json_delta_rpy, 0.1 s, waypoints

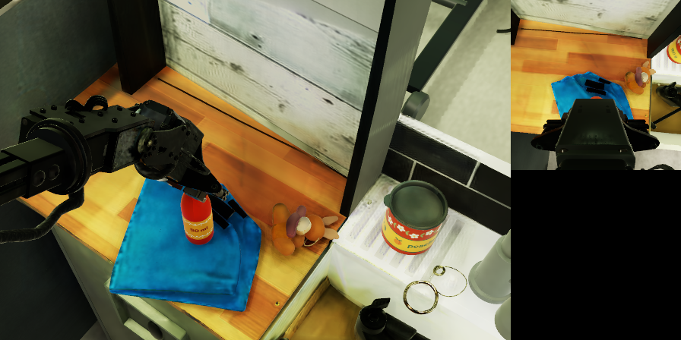R 294 21 114, 43 1 -90, 3 -100 0, 15. Camera 21 -220 620, 50 31 -81, 52 -85 0

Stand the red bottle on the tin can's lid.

{"arm": {"position": {"x": -0.7, "y": -2.8, "z": 0.0}, "rotation": {"roll": -0.3, "pitch": 0.2, "yaw": -0.1}, "grip": 0.00}}
